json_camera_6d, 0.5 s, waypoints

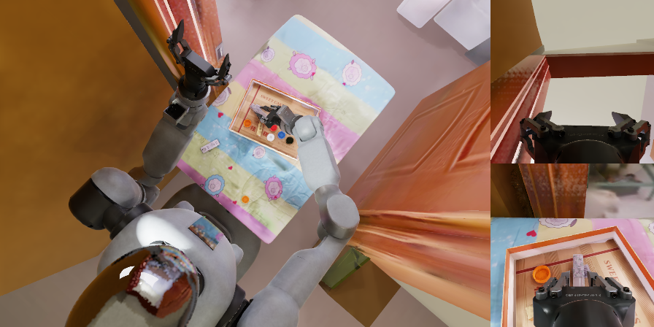R 56 -212 1335, -52 -35 78, 64 -76 8, 30. L -75 -232 609, 25 -28 -93, 80 60 4, 102. Camera 1329, 1 -10 -99
{"right": {"position": [0.056, -0.212, 1.335], "rotation": [-0.562, -0.541, -0.625, 0.641, -0.763, 0.085], "gripper": 0.030}, "left": {"position": [-0.075, -0.232, 0.609], "rotation": [-0.540, 0.754, -0.374, 0.802, 0.596, 0.042], "gripper": 0.102}}

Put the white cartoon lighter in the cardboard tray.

{"right": {"position": [0.040, -0.200, 1.274], "rotation": [-0.568, -0.543, -0.619, 0.641, -0.763, 0.081], "gripper": 0.070}, "left": {"position": [-0.075, -0.232, 0.608], "rotation": [-0.541, 0.754, -0.373, 0.801, 0.597, 0.043], "gripper": 0.102}}
